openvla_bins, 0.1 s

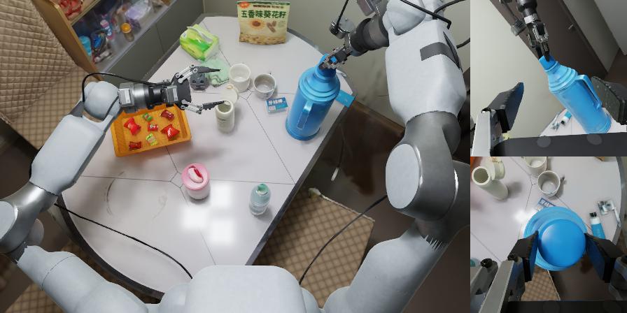R 250 -254 934, -25 7 97, 76 -61 24, 50. L -36 -179 885, 98 -15 10, 13 97 20, 75. Camera 1147, 1 -37 -93

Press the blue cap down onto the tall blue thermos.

128 128 128 128 128 128 101 128 128 128 128 128 128 191
